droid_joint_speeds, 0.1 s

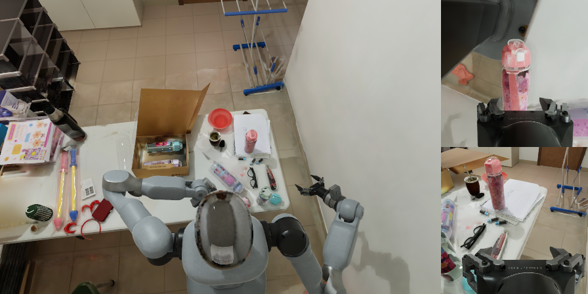R joints -109 63 84 114 14 -27 -66, 297 -448 194, 72 33 -61, 42 -91 -1, 102. L joints -1 -48 76 -127 80 -46 31, 220 -29 103, -6 -39 -92, 91 35 -21, 72. Camera -85 7 1404, 45 -3 -89, -8 -100 -1

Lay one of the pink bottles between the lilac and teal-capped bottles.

[0.00, 0.00, 0.00, 0.00, 0.00, 0.00, 0.00, 0.00, -0.12, -0.04, 0.11, 0.03, -0.01, 0.05, -0.12, 0.29]
